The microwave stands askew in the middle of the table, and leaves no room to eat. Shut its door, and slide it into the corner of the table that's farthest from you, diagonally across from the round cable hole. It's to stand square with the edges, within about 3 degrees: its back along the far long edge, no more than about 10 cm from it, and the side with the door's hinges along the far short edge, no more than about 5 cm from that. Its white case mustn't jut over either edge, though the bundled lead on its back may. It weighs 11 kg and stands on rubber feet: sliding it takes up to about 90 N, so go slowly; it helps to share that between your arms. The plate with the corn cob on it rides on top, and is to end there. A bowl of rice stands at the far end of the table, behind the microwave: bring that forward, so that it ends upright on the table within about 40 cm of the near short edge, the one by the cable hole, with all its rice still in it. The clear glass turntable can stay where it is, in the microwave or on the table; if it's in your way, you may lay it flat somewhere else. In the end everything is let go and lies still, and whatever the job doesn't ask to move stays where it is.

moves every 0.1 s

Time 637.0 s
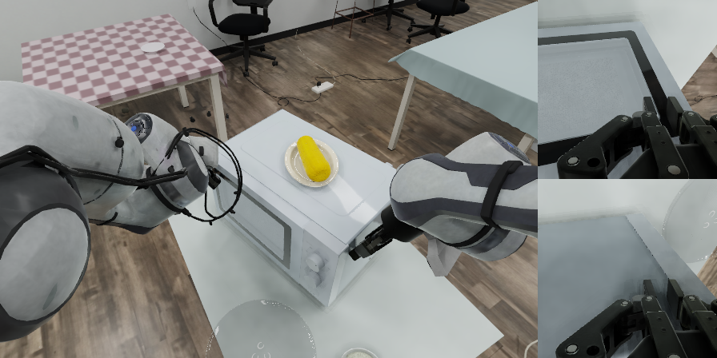C545 R542652346455589507433471432019e588537240 L458653410520584551429477566019e441541281

R500500500 L500500500
R497494506 L499503496
R494491509 L499502498
R495495505
R497499501
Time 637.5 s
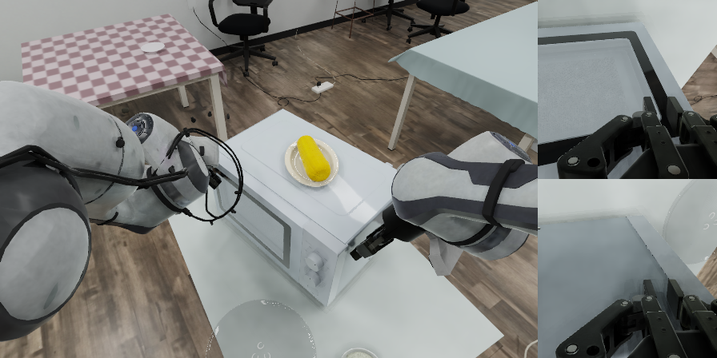C545 R542651347455589507434472431019e588537240 L458653410520584551428477566019e441541282

R498500500
R498500500
R493500502499503499500 L503497504500502499500
R488500505499504497500 L506495508499504499500
R486497508500504498500 L508492512500504499500
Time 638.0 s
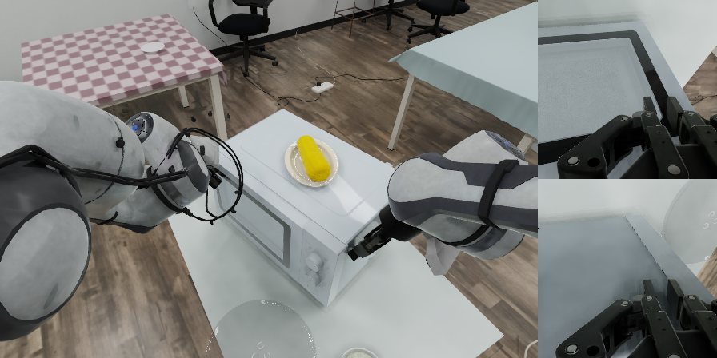C545 R541651347456589507432472432019e588536240 L459653410520584550429477567019e441541282

R487495510501503499500 L510490515501504498500
R481486518504502500500 L514484522503503498500
R475479524506503502500 L520478529505503497500
R449451545513505506500 L543453555512503495500
R423422566519507511500 L566427581519503492500
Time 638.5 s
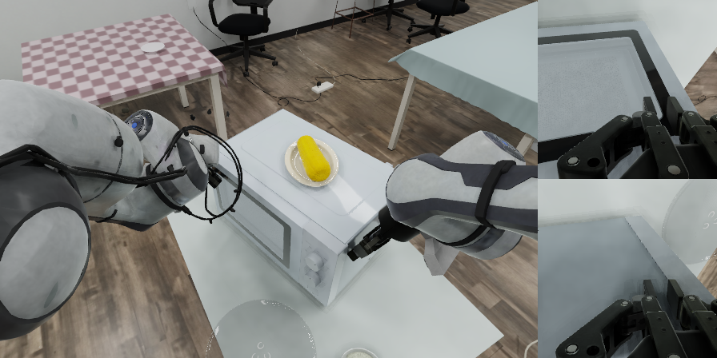C545 R541652346456590506432471433019e587536240 L459652411521584550430477567019e441541282

R423422566519507511500 L566427581519502492500
R500500500500500500500 L500500500500500500500
R500500500500500500500 L500500500
R502501500 L501496503
R502500501 L501496503
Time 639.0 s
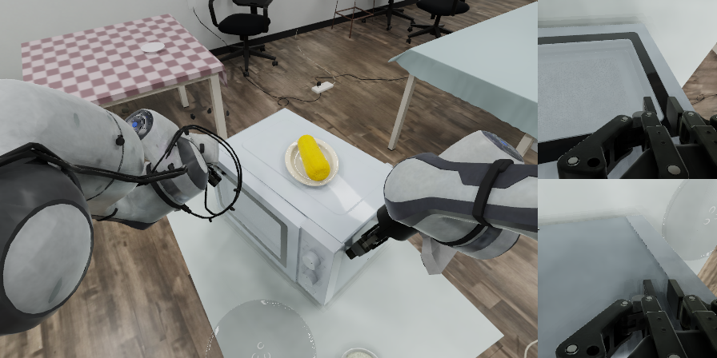C545 R540651348456589508431471434019e587536241 L458653411520584550430477567019e441542283

R502500501 L501496503
R502503496500500499500 L494504507500502499500
R502507492500500498500 L487512511499505499500
R497504498 L494509517500505498500
R492501505501501498500 L504504524501504498500
R491497509502502499500 L513496525502503497500
R490493512503502500500 L518491523503503497500
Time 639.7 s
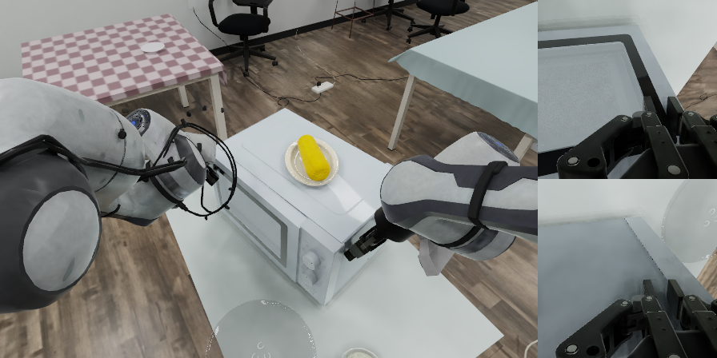C545 R539652347456590507431472433019e587536241 L457655415521584549432477569019e440544286

R484485520505503501500 L521485523504503496500
R478478527507503502500 L528478528505503496500
R453448550515505506500 L557452551511504492500
R429418573522508511500 L587425573517505488500
R430418573522507511500 L587426573517504488500
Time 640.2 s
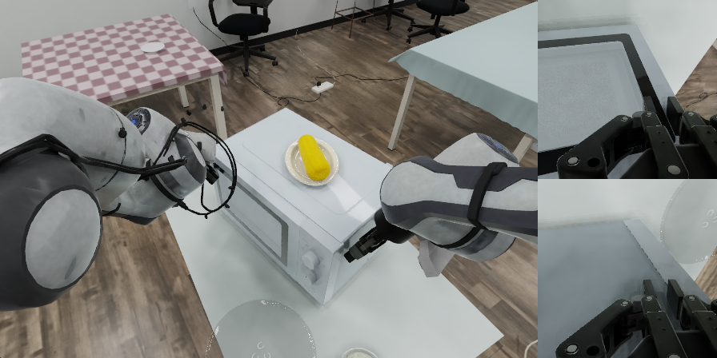C545 R539652347456590507431471434019e586536241 L457655416522584550432477569019e440544287

R500500500500500500500 L500500500500500500500
R500500500500500500500 L500500500
R501499501 L504505496
R501497503 L504504497
R501498502 L504503498
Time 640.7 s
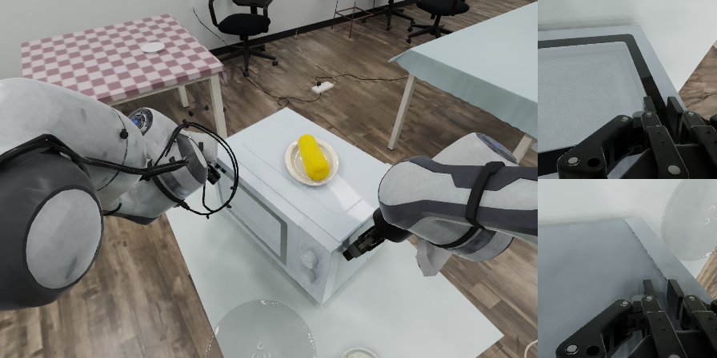C545 R539652347456590508430471434019e586536241 L458655416522584549432477569019e440544287

L502501500
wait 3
R496494507501501500500 L506494508501502499500
R490489513502502499500 L512489514502504498500
R484483519504503500500 L519483521504504497500
R478476526506503501500 L526476528505504496500
R454448549514505505500 L553451552511504493500
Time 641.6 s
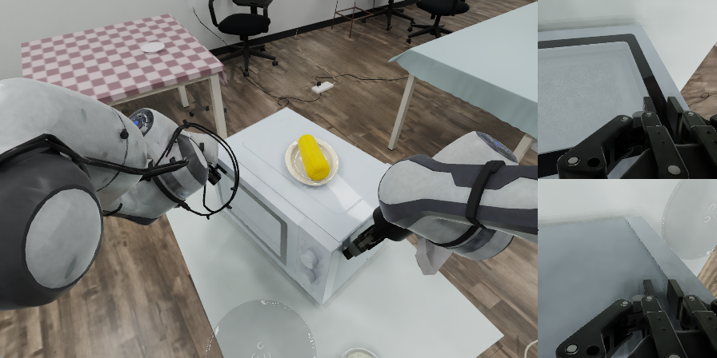C545 R539652348456590508430471435019e586536241 L458656415522584549432477570019e440544287

R429420571521507509500 L580425576518504489500
R430420571521506509500 L580425575518504489500
R500500500500500500500 L500500500500500500500
R500500500 L500500500
R496492509503500500500 L506500501
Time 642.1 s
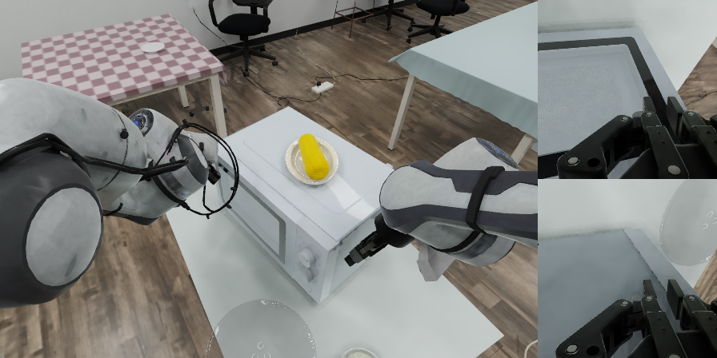C545 R539653346457590506429470436019e586536241 L458655416521584550432476569019e440544288

R492488513504500500500 L507496504
R494493507 L506497504
R497498503 L503497504
L501497504
L501497504
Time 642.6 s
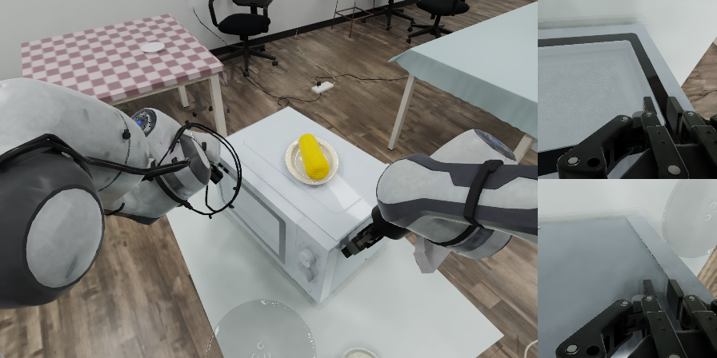C545 R538651348457590509430472435019e586536241 L459655416522584550432476569019e440544287

L501497504
L501498504
L501498503
L501498503
L501498503
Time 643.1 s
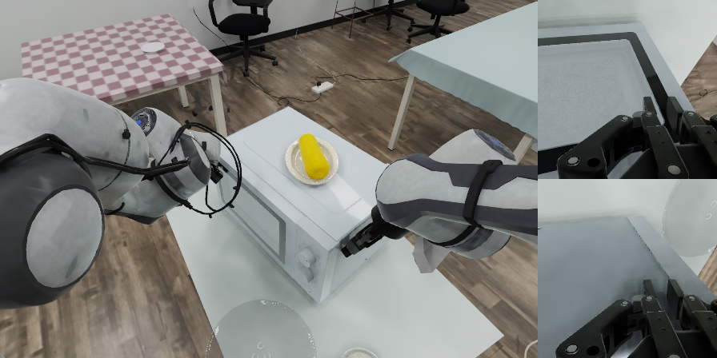C545 R538651349457590509429472435019e586536241 L459655417522583551432476569019e440544288

R494496505501501500500 L507493510501503498500
R489491511502503500500 L514488517500506497500
R483484518504503501500 L520482524502506496500
R477478525506502502500 L527476531504505496500
R452451547514503505500 L553451555512504493500
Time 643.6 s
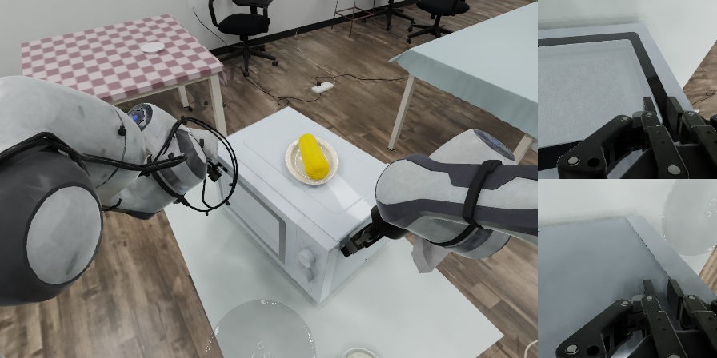C545 R538651349457590509428471437019e586536241 L459654417524584548434478572019e439544288

R427425568520505509500 L579426580519503490500
R428426568520505509500 L579427578519502489500
R500500500500500500500 L500500500500500500500
R500500500500500500500 L500500500
R500496504 L506505497
